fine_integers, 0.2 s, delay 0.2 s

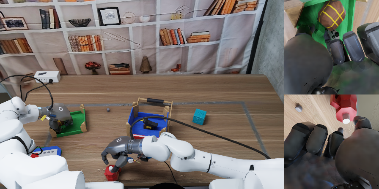R 330 168 91, -14 22 -97, -84 -55 0, 32, tips -62 -142 232, -59 -184 231, -28 -136 138, -7 -141 132, 7 -152 120. L 598 427 26, 20 27 -94, 81 -58 1, 23, tips -63 150 220, -63 182 219, -32 148 126, -15 158 120, 5 162 111. Camera -182 47 963, 73 -2 -68, -4 -100 -1
33030,16764,9095,-26375,14221,3521,3237,-6160,-14237,23166,-5910,-18447,23088,-2815,-13620,13769,-681,-14084,13245,685,-15223,12044,59838,42687,2571,-26294,-13542,-4542,2327,-6293,15033,21968,-6251,18217,21918,-3162,14801,12555,-1545,15760,12033,459,16192,11118

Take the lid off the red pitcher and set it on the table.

33074,16796,7715,-26388,14224,3508,3427,-6163,-14242,23165,-5898,-18415,23082,-2816,-13623,13763,-681,-14085,13245,685,-15223,12043,59830,42685,2564,-26296,-13539,-4525,2576,-6292,15036,21967,-6226,18167,21903,-3164,14804,12549,-1549,15766,12023,459,16192,11118
